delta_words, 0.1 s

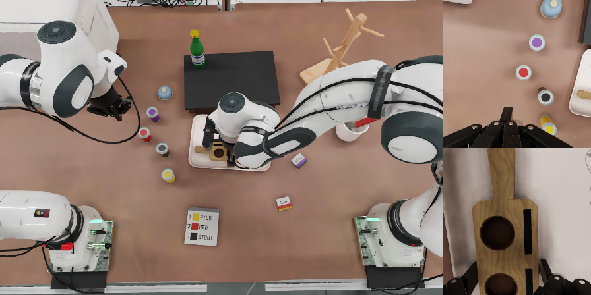R 25 1030 366, 2 100 -2, 8 2 100, 79. L -323 776 395, 0 100 0, 99 0 14, 1. Camera 1037, -1 94 35, 100 2 0

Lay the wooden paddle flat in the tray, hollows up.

R right 1 up 11 near 3 tipaway 0 open 7 L right 0 tipaway 0 close 1
